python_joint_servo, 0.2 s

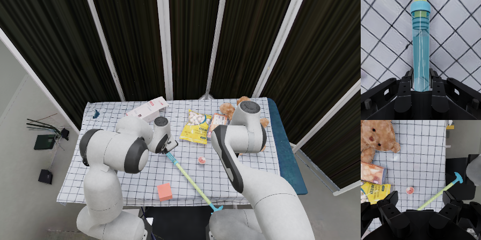R joints 0 -41 0 -153 1 112 46, 329 -245 319, 0 1 -100, -100 2 0, 85. L joints -14 20 -5 -139 5 159 72, 457 87 32, 0 0 -100, -64 77 0, 27. Camera -103 -13 1211, 56 0 -83, 0 -100 0
right.servo_j([0.002, -0.720, 0.002, -2.668, 0.016, 1.947, 0.801])
right.gripper.move(0.085)
left.servo_j([-0.249, 0.349, -0.079, -2.434, 0.082, 2.779, 1.264])
left.gripper.move(0.027)

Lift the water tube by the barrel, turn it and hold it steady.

left.servo_j([-0.236, 0.253, -0.096, -2.451, 0.055, 2.698, 1.285])
left.gripper.move(0.000)
